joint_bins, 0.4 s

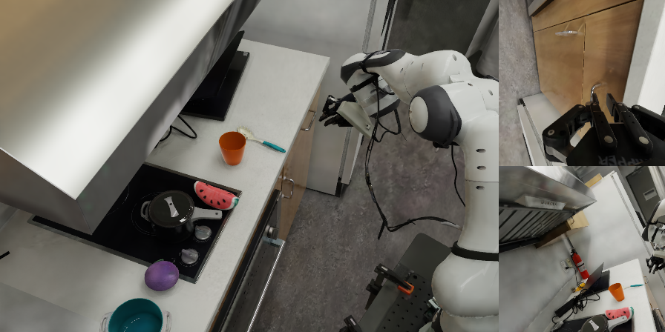R joints -44 44 4 -94 60 149 -20, 618 -441 161, 61 13 -78, 74 26 62, 21. Camera 113 606 1243, 40 -51 -76, -79 -62 0

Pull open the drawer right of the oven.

129 157 123 167 119 118 139 60
